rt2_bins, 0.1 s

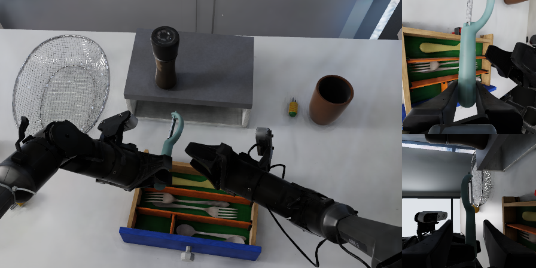R 342 6 172, 50 85 -18, -4 -18 -98, 42. L 300 69 159, 11 -63 -77, -8 -78 63, 24. Camera 5 7 861, 49 -1 -87, 2 -100 3

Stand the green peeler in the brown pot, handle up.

0 127 129 128 128 127 130 148 128 128 128 128 128 128 255
